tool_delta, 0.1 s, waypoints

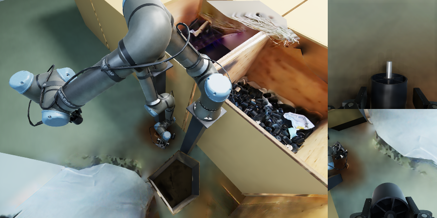R -464 712 347, 8 100 -1, -90 7 -44, 47. L -23 1644 486, -19 98 2, -91 -18 37, 64. Camera 1674, 0 87 49, 100 0 0

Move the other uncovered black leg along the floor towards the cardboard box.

R500500500500500500460 L502497499501500500500
